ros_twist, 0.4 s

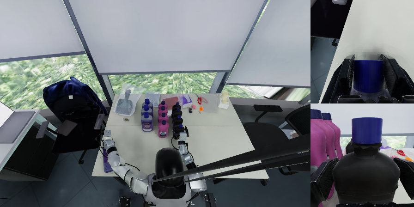R 382 -134 142, 99 -2 14, -2 -100 -1, 83. L 348 434 22, 54 31 -78, 26 -95 -20, 38. Camera -107 62 1010, 64 -1 -76, -3 -100 -1

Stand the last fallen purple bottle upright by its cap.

right_twist: {linear: {x: -0.130, y: 0.004, z: 0.004}, angular: {x: 0.00, y: 0.00, z: 0.00}}
right_gripper: {position: 0.084}
left_twist: {linear: {x: -0.001, y: 0.002, z: 0.010}, angular: {x: -0.01, y: -0.02, z: 0.01}}
left_gripper: {position: 0.000}
